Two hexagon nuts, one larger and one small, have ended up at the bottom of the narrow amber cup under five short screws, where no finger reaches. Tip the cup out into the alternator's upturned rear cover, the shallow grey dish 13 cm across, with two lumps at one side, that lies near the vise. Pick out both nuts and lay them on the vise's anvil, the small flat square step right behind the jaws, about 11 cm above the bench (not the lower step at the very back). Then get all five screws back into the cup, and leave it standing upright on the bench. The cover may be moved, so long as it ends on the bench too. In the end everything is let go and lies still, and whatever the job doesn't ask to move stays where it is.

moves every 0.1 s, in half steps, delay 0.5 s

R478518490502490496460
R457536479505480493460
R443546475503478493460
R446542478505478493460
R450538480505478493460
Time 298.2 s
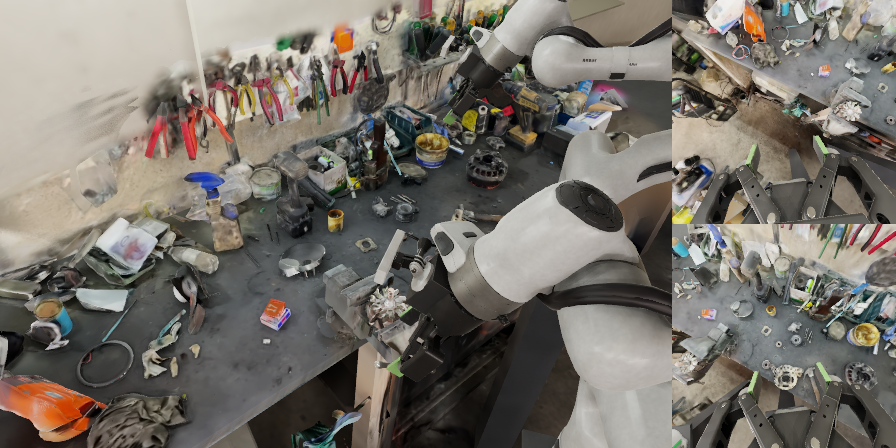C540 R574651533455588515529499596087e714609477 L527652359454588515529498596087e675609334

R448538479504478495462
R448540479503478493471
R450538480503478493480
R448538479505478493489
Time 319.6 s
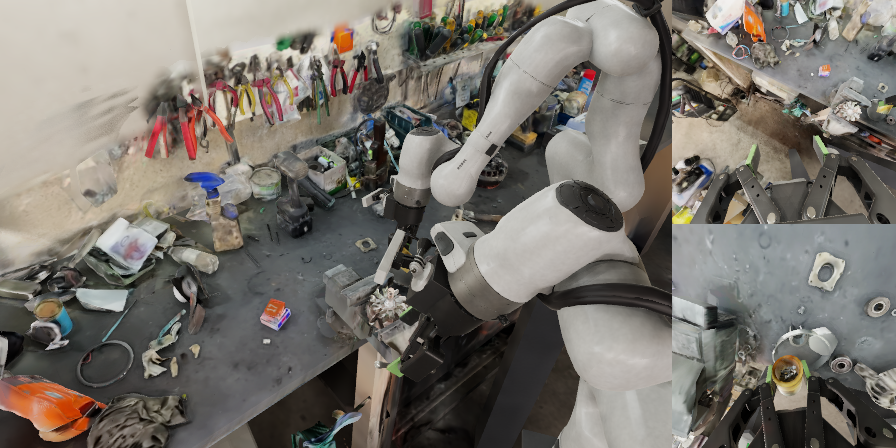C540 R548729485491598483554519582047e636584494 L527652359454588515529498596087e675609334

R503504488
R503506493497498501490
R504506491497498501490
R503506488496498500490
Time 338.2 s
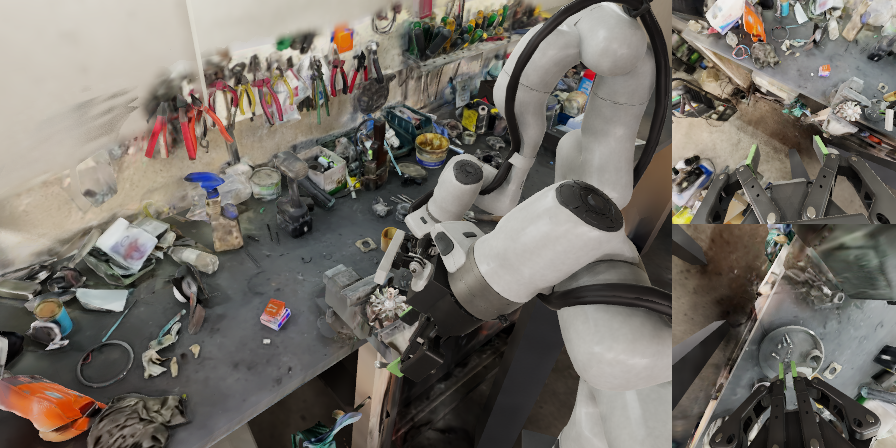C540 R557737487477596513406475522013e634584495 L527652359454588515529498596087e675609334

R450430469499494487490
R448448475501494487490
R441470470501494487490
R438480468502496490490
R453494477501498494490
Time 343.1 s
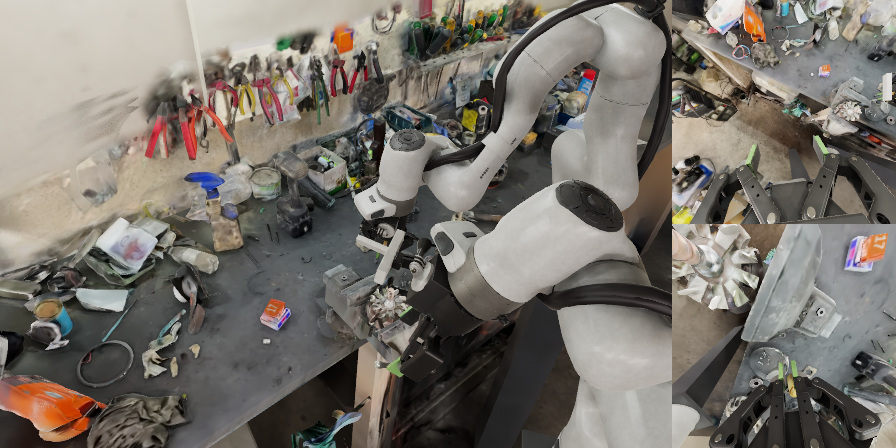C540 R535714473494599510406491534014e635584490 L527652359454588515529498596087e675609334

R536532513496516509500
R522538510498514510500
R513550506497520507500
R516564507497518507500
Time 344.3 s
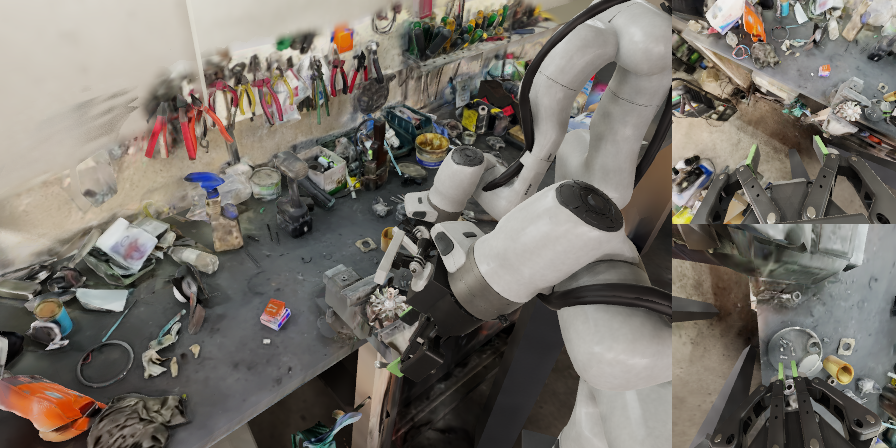C540 R558730481480598507430481569014e645582492 L527652359454588515529498596087e675609334

R502516501499504502500
R500512500499504502500
R501512503
R500506500
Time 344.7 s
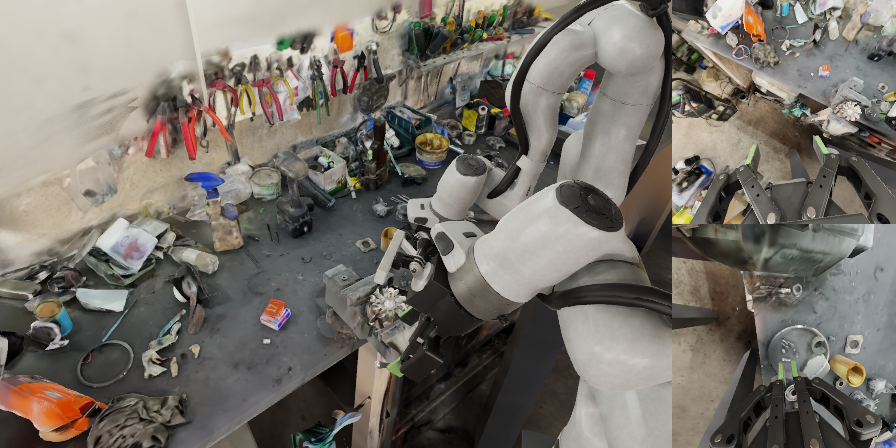C540 R559735482478597506434480573014e638583494 L527652359454588515529498596087e675609334

hold
hold
hold
R497508501499506502500
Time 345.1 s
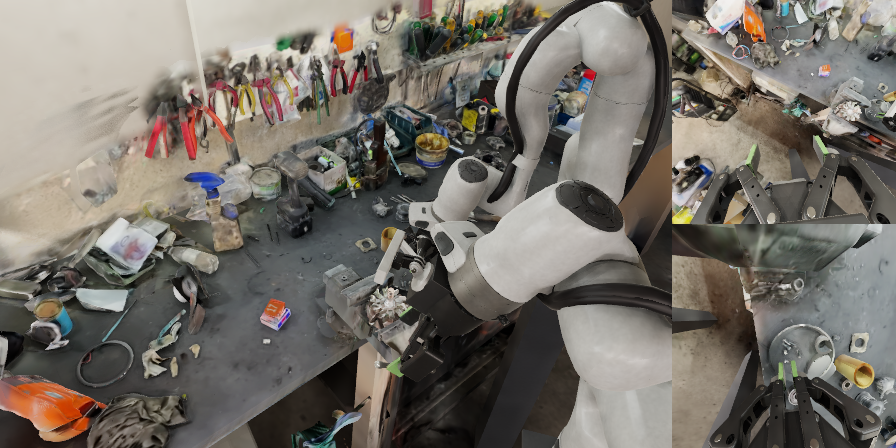C540 R559738482477597507437480575014e633585496 L527652359454588515529498596087e675609334

R494516499497512501500
R491524500498508499500
R489526500
R495520502
R495516502
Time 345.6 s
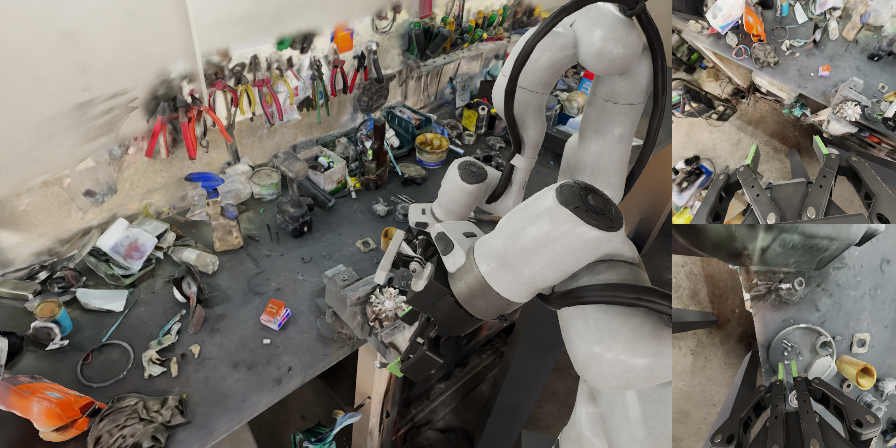C540 R559739482477597507438480576014e631585496 L527652359454588515529498596087e675609334

R497512501
R496510498
R498508499
R497506501
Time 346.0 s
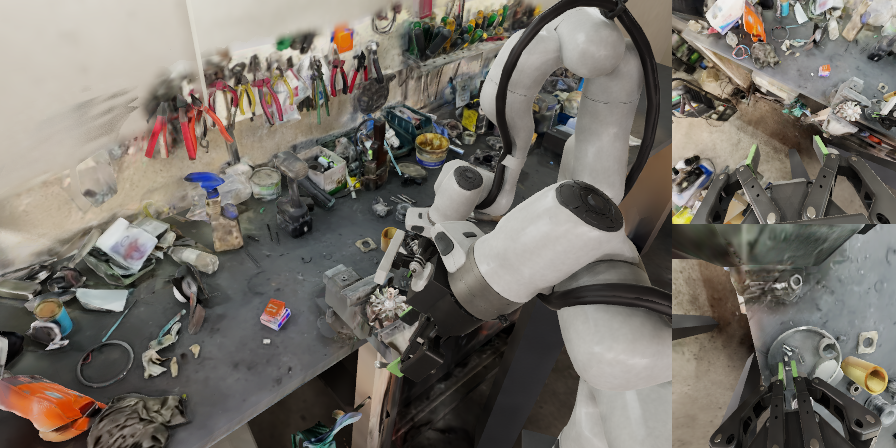C540 R558743482478597506441481578014e626587498 L527652359454588515529498596087e675609334

R496502498
R495502498
R495502496
R498504499
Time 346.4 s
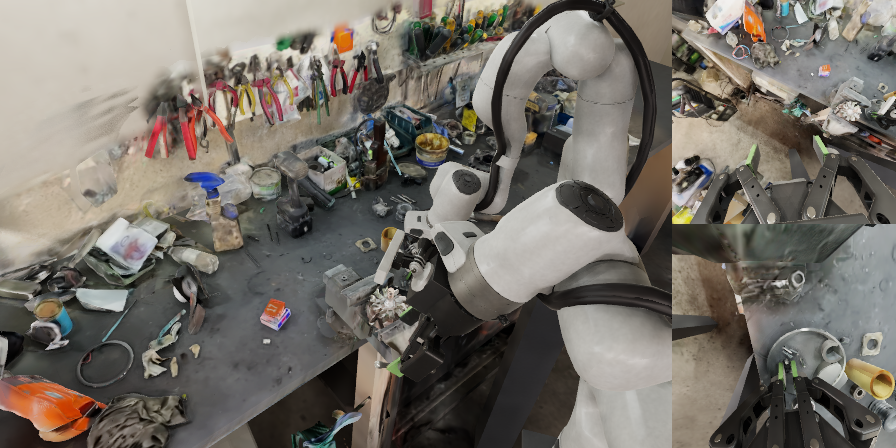C540 R558745482477597506441481578014e622589499 L527652359454588515529498596087e675609334

R498504499500500500487
R500504500502500501487
R500502500502500501490
R500500500500500500495
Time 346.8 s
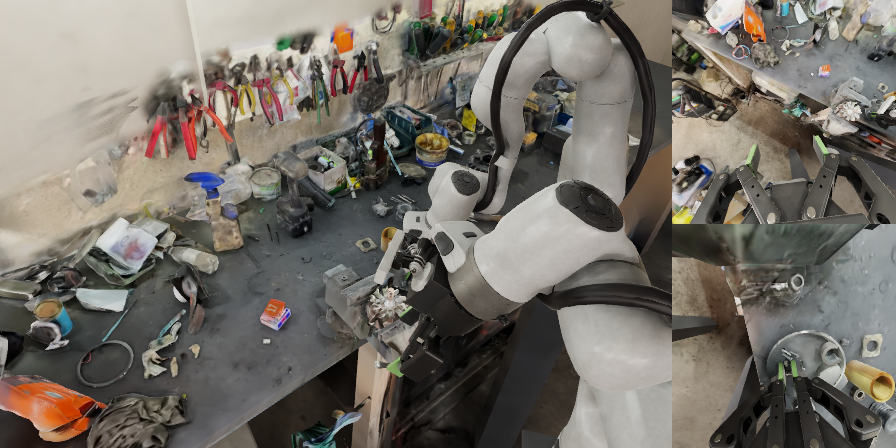C540 R557746482477597506441481578014e621589499 L527652359454588515529498596087e675609334

R500500500500500500495
R500500500500498500495
R503494499
R504486500
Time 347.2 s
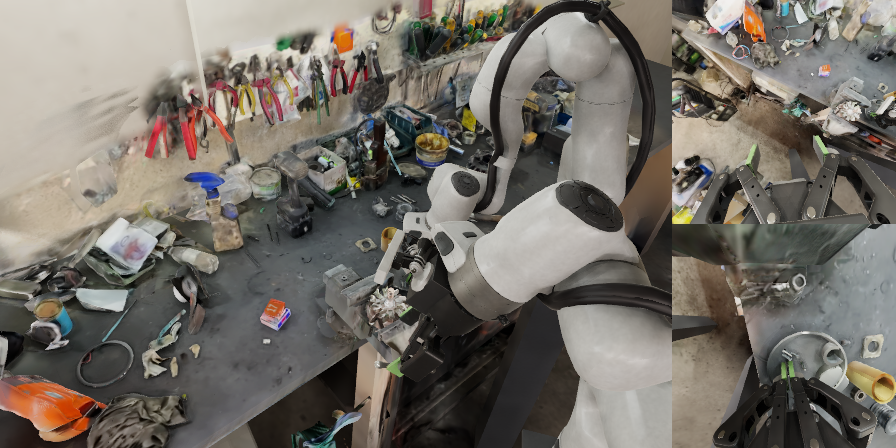C540 R557746482477597507441481578005e621589499 L527652359454588515529498596087e675609334

R507470499
R510462498
R510470498
R508482497
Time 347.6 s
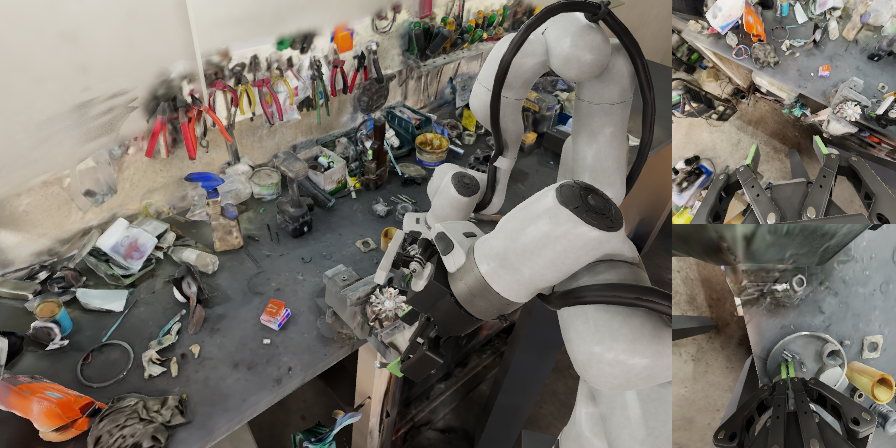C540 R557746482477597507441480578005e621589499 L527652359454588515529498596087e675609334

R503494499
hold
hold
hold
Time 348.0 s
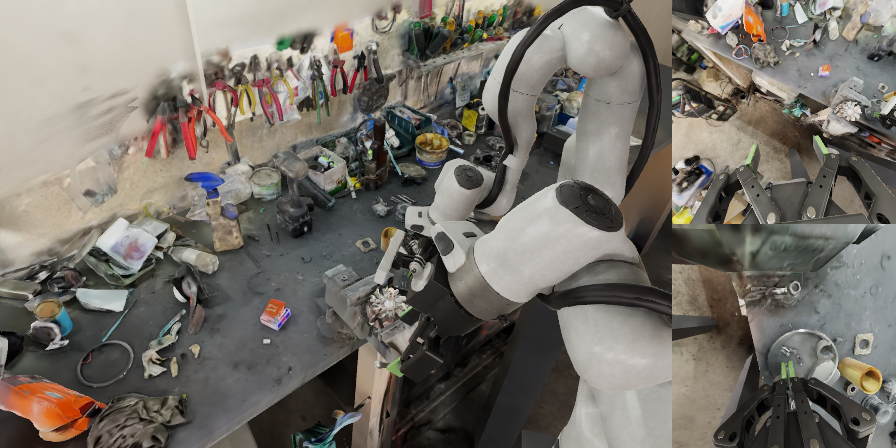C540 R558740481477597507441480578005e627586497 L527652359454588515529498596087e675609334

hold
R481462494500488496495
R462426488500474491495
R446398483499466487495e599478458
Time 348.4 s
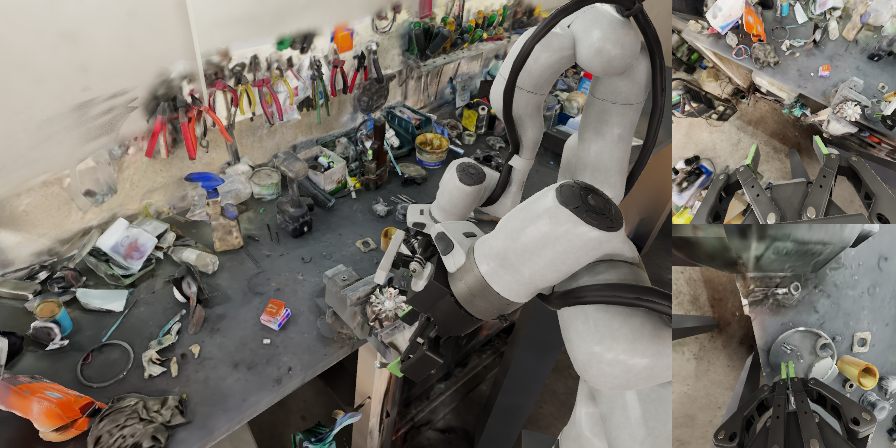C540 R558739481477597507440480578005e631585496 L527652359454588515529498596087e675609334

R443382475499458482495e594482469
R430386465495452481495e558490482
R420392454492450479495e523496493
R415426450491454481495e476504500
R417462459494466484495
R435500480498480490495
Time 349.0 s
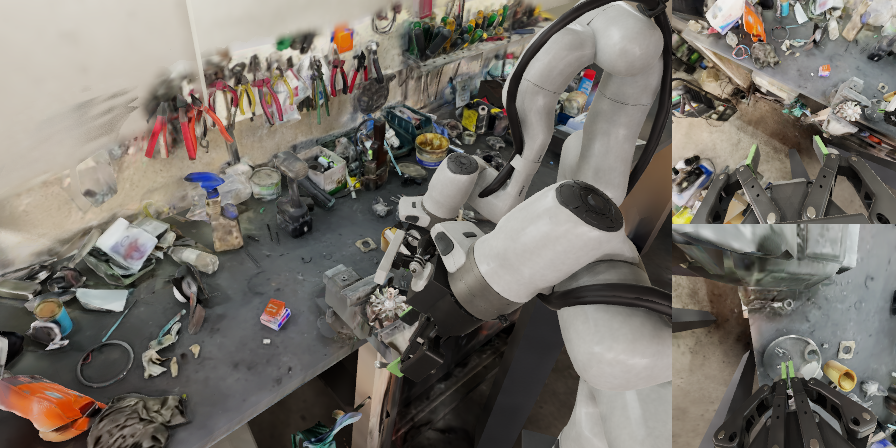C540 R552731481479597508433480572005e638583493 L527652359454588515529498596087e675609334

R441508485499482493495
R436500481501482494495
R431502478501482492495
R448506484501488494495
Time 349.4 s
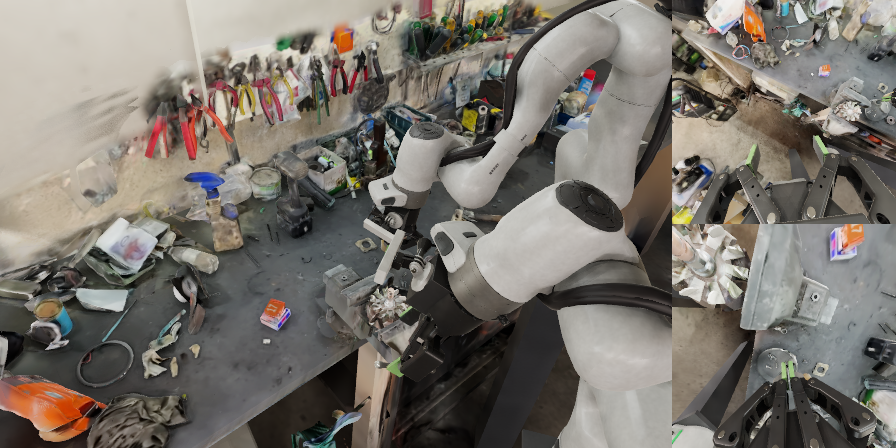C540 R537714474488599501414489549005e641583491 L527652359454588515529498596087e675609334

R461514489501488494495
R468518493501484494495
R466524492501484494495
R470520493500488496495
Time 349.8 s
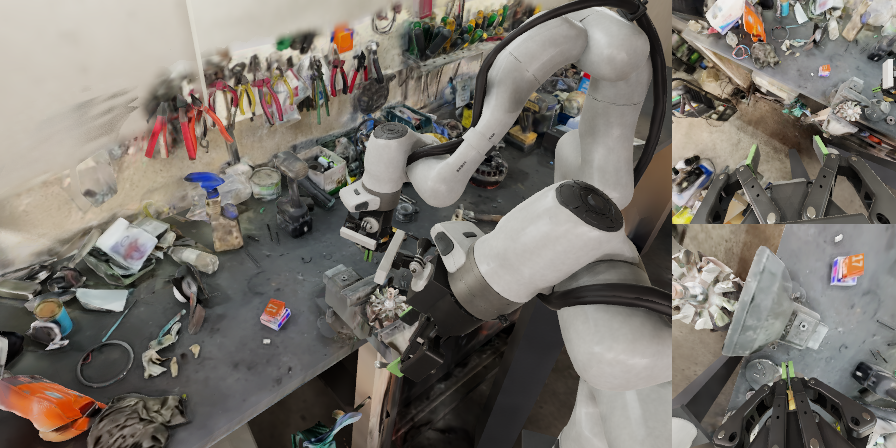C540 R526714471493600499408494538005e629586491 L527652359454588515529498596087e675609334

R484508497501494498495
R494506499
R499510502
R500510500
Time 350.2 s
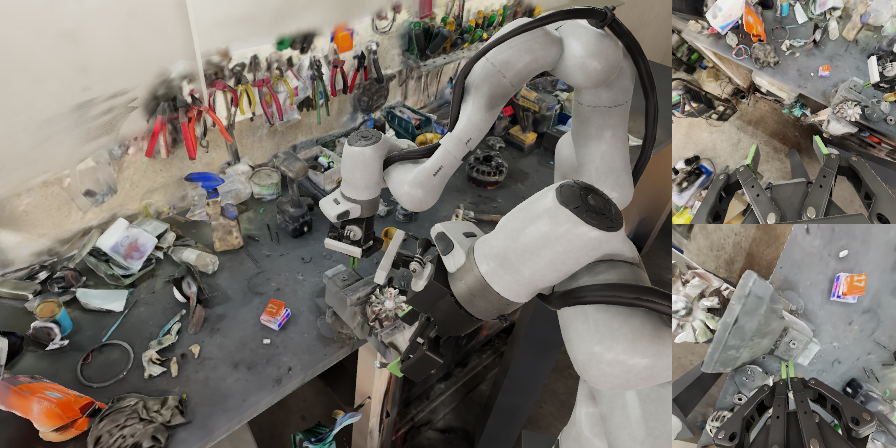C540 R518717468498600498404498528005e619590491 L527652359454588515529498596087e675609334

R497506501
R497502501500500500514
R497502501500500500510
R500502500500500500509
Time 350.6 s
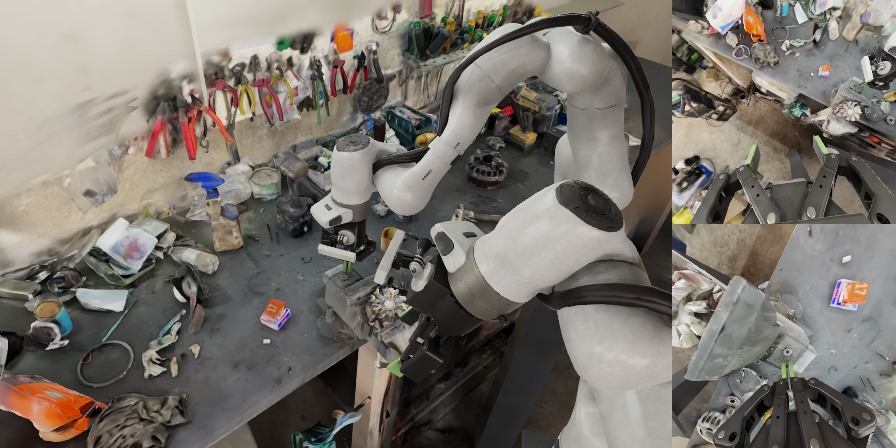C540 R514720467500600498403500522005e614593491 L527652359454588515529498596087e675609334

R503500497
R508500497
R512500499
R513498499
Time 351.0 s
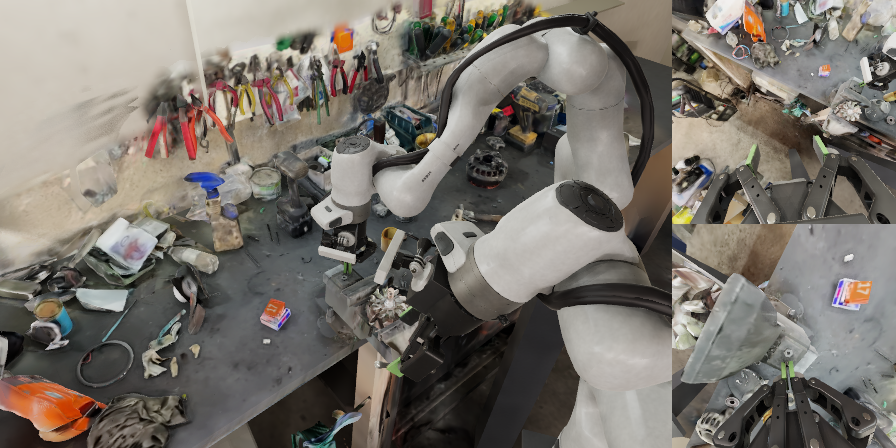C540 R514721467500600498403501522010e613593491 L527652359454588515529498596087e675609334

R512498499
R510498498
R510500498
R508500497
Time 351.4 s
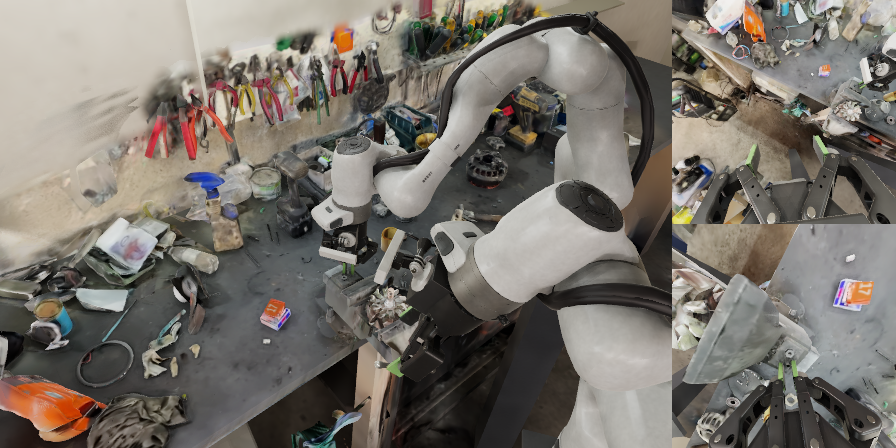C540 R515721467500600498402501522015e613593491 L527652359454588515529498596087e675609334

R503498497
hold
hold
hold
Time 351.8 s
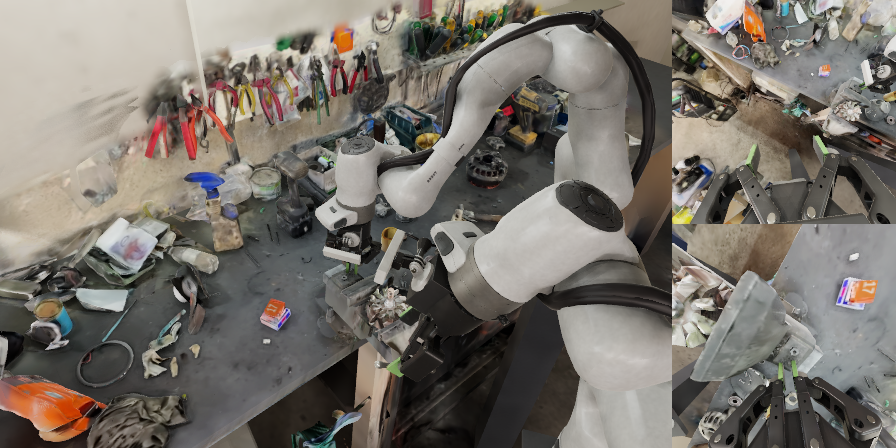C540 R517721467500600498402501522015e615592491 L527652359454588515529498596087e675609334

hold
R497502501
R495502502
R490504502
R488506501
R490506502
R492502503
R494498504
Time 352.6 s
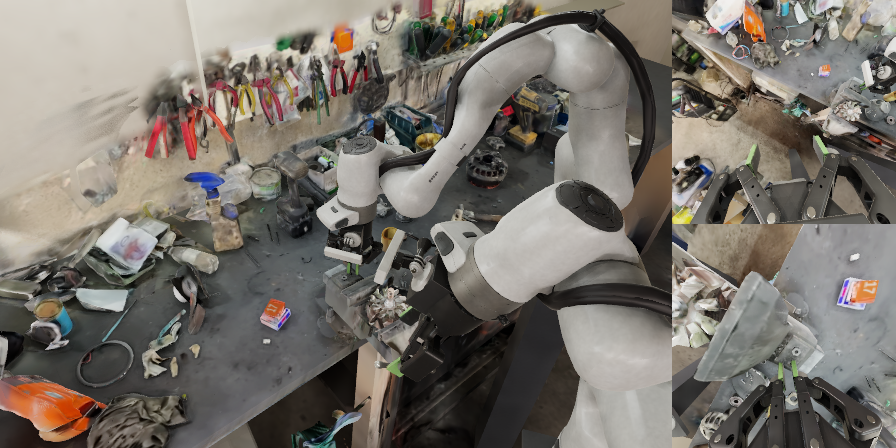C540 R517721466500600498403500522015e615592491 L527652359454588515529498596087e675609334

R494496504
R492498503
R492498503
R494498504
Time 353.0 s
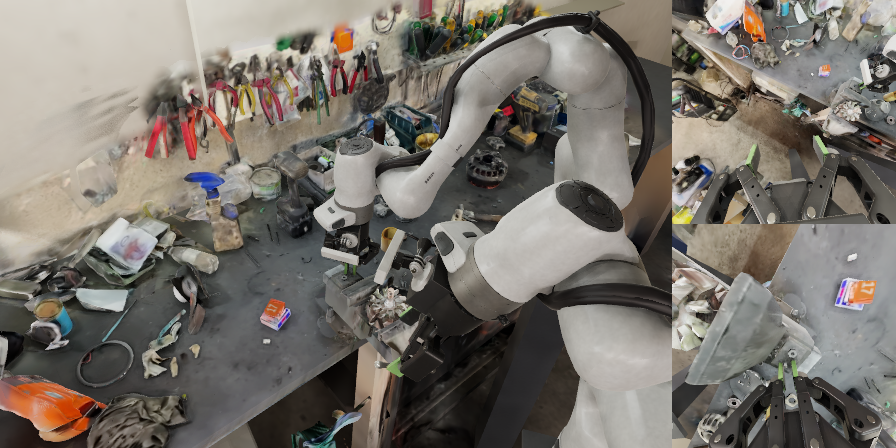C540 R515721466500600498403500523015e614593491 L527652359454588515529498596087e675609334

R494498504
R497494503
R497490501
R499492502
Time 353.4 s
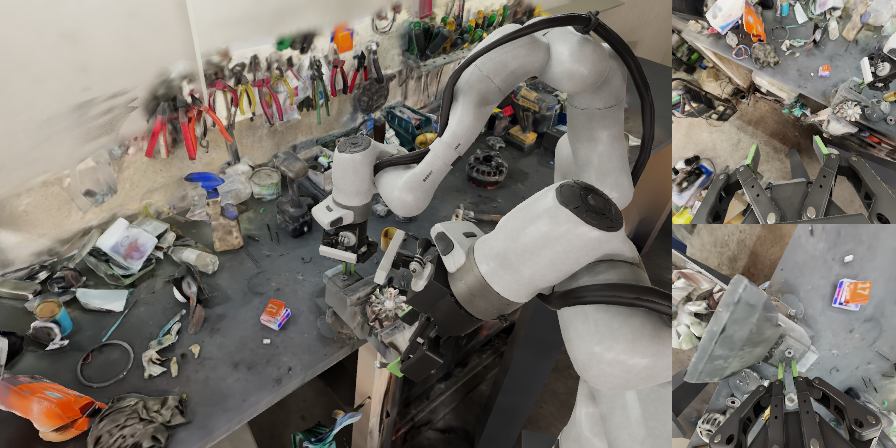C540 R514720467500600498403500523015e614593491 L527652359454588515529498596087e675609334

R502496501
hold
hold
hold
